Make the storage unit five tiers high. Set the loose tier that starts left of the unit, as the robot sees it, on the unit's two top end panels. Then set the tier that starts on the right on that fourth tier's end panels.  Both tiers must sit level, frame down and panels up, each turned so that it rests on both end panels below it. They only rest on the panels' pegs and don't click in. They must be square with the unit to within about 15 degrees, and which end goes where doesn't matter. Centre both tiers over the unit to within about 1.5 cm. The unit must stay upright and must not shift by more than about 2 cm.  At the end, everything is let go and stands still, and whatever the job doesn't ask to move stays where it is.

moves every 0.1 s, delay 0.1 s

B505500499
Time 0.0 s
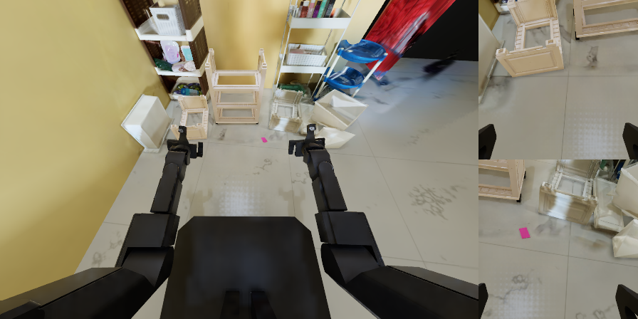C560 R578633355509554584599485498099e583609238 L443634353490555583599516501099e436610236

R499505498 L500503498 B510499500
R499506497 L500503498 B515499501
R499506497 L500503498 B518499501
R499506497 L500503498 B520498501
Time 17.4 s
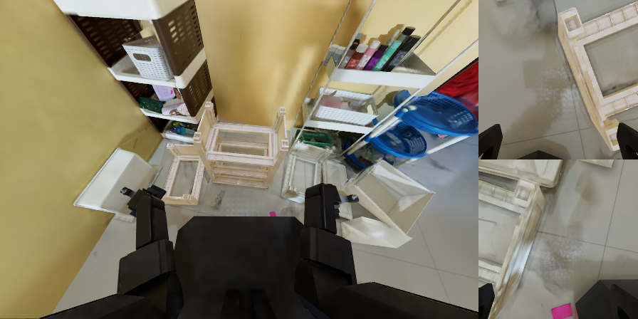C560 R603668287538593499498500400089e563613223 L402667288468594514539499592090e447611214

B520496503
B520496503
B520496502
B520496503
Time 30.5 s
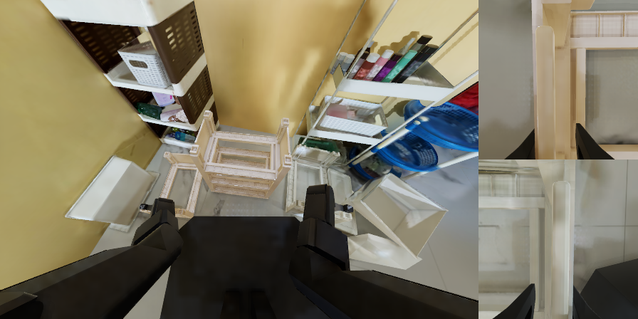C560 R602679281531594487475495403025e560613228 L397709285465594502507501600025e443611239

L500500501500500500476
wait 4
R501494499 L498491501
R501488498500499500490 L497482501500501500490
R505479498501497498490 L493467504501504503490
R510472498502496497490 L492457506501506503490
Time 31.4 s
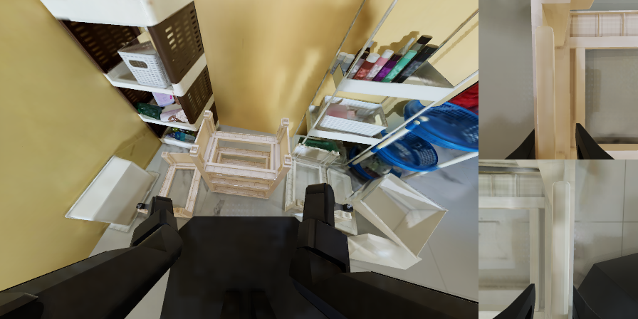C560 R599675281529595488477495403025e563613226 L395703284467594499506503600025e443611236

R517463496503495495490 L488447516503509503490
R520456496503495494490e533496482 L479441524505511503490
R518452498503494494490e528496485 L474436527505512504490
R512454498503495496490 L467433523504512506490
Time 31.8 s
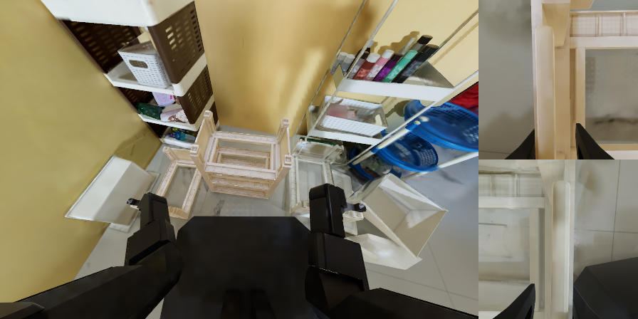C560 R604659278534593491482497402025e570612219 L394685287472596503520503598025e442611227

R509456499503494497490 L467431520504511507490
R511457496503494497490e476502489 L474432518504511505490
R517458493503494497490e449504493 L480434517504511504490
R510460487505500501490 L482435517503511504490
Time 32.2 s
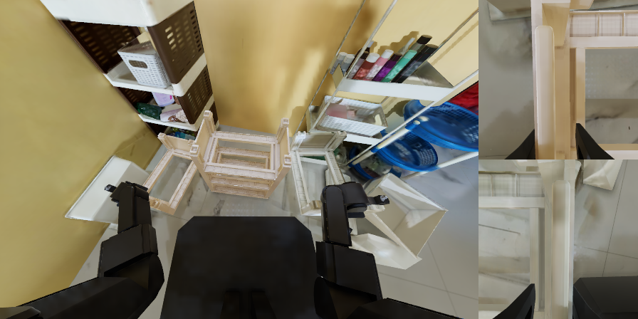C560 R608642277540592497496499400025e569612215 L384662292471595508532502595025e431608223

R517468492505496500490 L481444515503510504490
R527473494505496498490 L479451515504509505490
R530478491502493497490e505499493 L481458511502508503490
R521487490502498498490 L488472508502506503490
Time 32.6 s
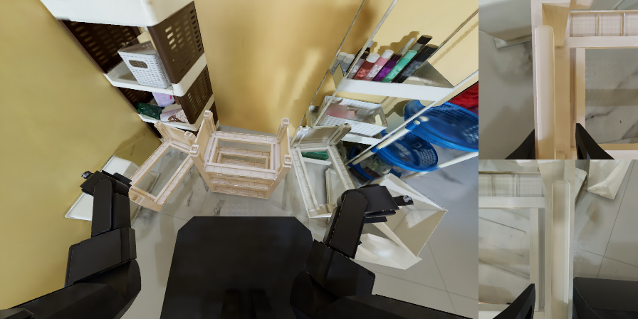C560 R613632276538592505508502400025e559612213 L377644297470595512542502591025e420604221

R521490491502497498490 L485474508502507503490
R525492491501494499490 L485473508501508500490e470483497
R533489487499493497490 L476464509501509502490e462477497
R526491488499496497490e516497490 L477469507501507505490
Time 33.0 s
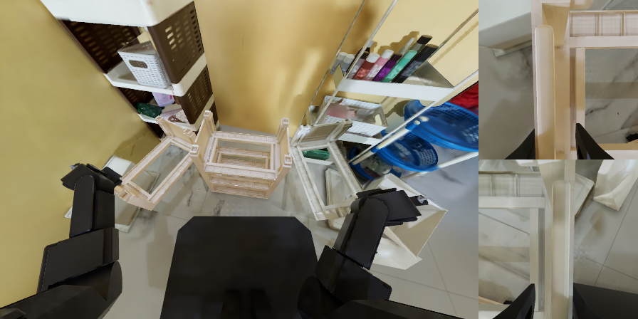C560 R619629274537592510518503402025e564611210 L371636299473595514552502586025e411599221

R522492490500496498490 L481472508502507503490
R522492493501494500490 L484474508502508500490
R530489490500493498490 L478468509502508501490e467472498
R528490488500497497490 L476471506502504504490e468472497
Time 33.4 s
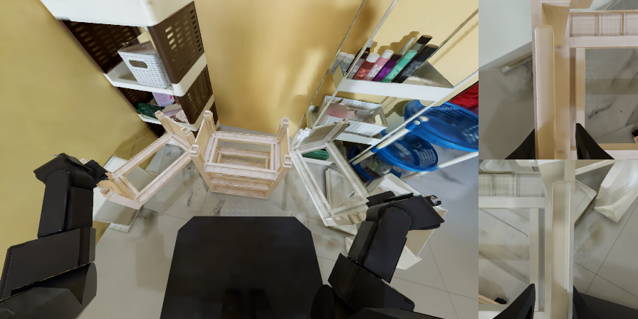C560 R625627273535592515529504404025e570610205 L366627303477595520560498580025e401592221

R524491490500496497490 L476470503499506506490
R522492493501493499490 L486475504499508501490
R529488492500492498490 L485472506500508499490
R527488491500497497490 L481475502501504502490e475470497
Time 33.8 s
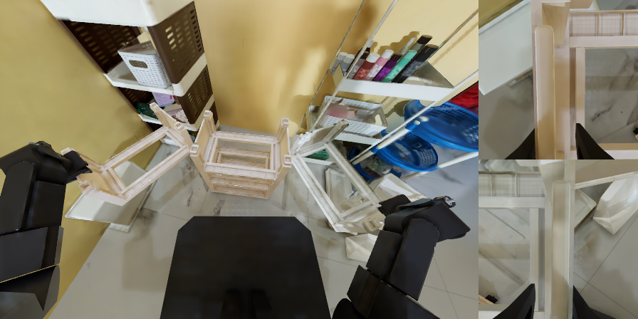C560 R631625271533592519540505408025e578607199 L359617305477595521569501572025e391581221

R525490493500497497490 L482469503502503503490e472464496
R522493498500493499490 L487465502498506503490
R528490499499492499490e539481486 L493464505499507501490
R526493495499497499490e536482487 L496474506501505501490
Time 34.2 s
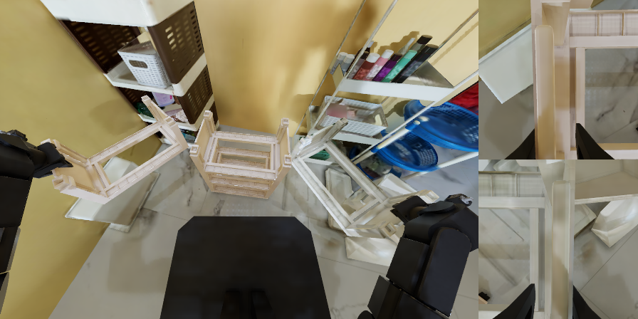C560 R637622272531592525549507413025e587603195 L353607306477595521572502569025e382569221

R525494497497496498490 L495467507503504502490e481466498
R519498503498494501490 L496461507503505501490e478457497
R524495506498493500490 L491451505499508506490
R524494502499496499490e537477493 L496469503500504503490
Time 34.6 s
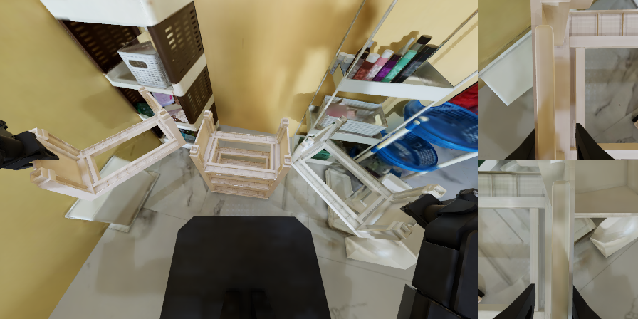C560 R643619274530592527559504419025e598597192 L350593308477594524576502565025e376558221

R524493503499497499490e540473492 L502473506502505501490
R523494505496492498490 L503468508502507500490e488464500
R521495511497492500490 L499454511502507501490e484451501
R519496507499497500490e529478501 L493461505499505507490
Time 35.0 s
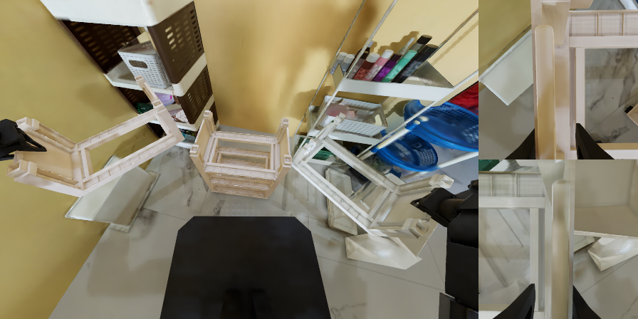C560 R648615277528591530567503426025e610588192 L351582310481595526581500559025e373549221

R520493509500496501490e534473501 L508479512501508503490
R522491510497492499490 L525489519501512498490e495474510
R525491511497492499490 L529483524501514499490e493462515
R524490514499494501490e532471510 L524480523499514505490
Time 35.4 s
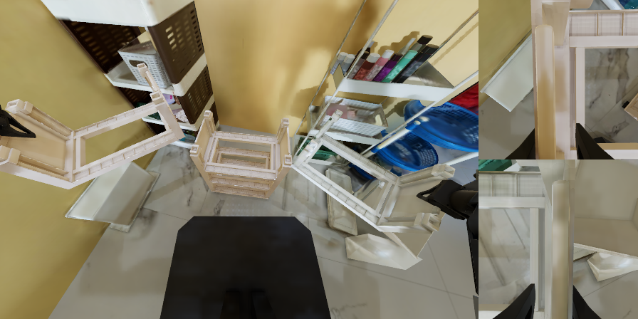C560 R653612283524591533576504435025e621580193 L357577315485595527588500547025e370537225

R524485517499494500490e534467511 L526484527502512503490
R526481516497493497490 L533497525500513500490e500496521
R518490509498497500490 L525502516500510500490e500495514
R515492508499498501490e520475508 L525502515500509499490
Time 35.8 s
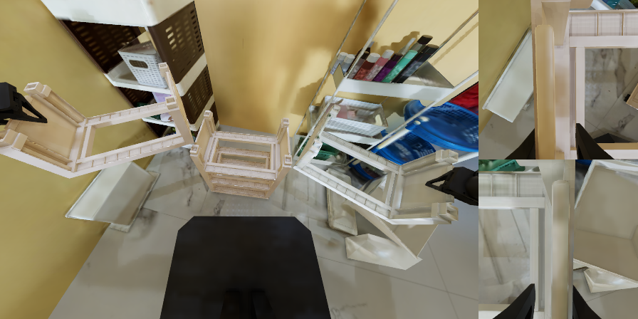C560 R658605290521591536583503444025e631570198 L366573325487594531594502534025e369531232

R514486515499496501490e524469512 L527498519500509500490
R519477517497494497490 L534496528502510499490
R515483512 L530504520501508497490e503505518
R514486512500499501490e516476512 L528505517501507498490e502499517
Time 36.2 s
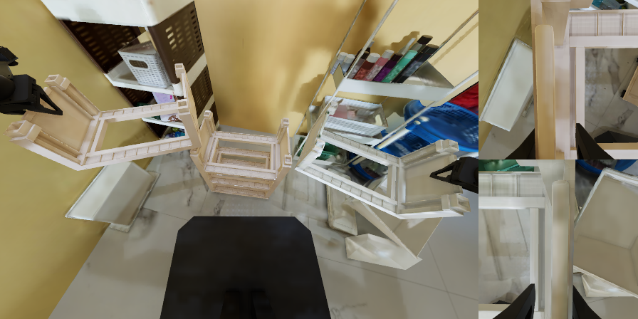C560 R659599296517591537588503452025e638561202 L376572333492594533597500523025e370535239

R513484515499496501490e519468515 L525499515499507502490
R518476518497495497490 L532495523502508500490
R516483513499499499490 L532500520502507498490
R513484513500499501490 L533505517500507498490e505501521
